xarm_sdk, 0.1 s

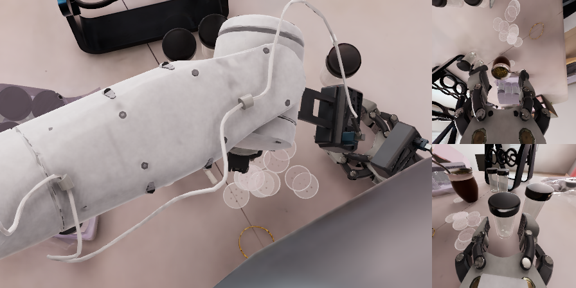R 273 -216 47, 91 40 -7, 40 -91 0, 64. L 300 -75 190, 0 0 -100, -80 60 0, 63. Camera 197 17 978, 13 -8 -99, -49 -87 0
right.set_servo_cartesian([272.6, -215.7, 46.9, 176.9, -86.1, 27.0])
right.set_gripper_position(451)
left.set_servo_cartesian([299.7, -75.5, 190.0, 180.0, 0.1, -126.8])
left.set_gripper_position(444)

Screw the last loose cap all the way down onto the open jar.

right.set_servo_cartesian([269.1, -217.1, 47.9, 176.9, -86.3, 27.0])
right.set_gripper_position(455)
left.set_servo_cartesian([299.9, -75.4, 190.1, 180.0, 0.1, -126.9])
left.set_gripper_position(449)
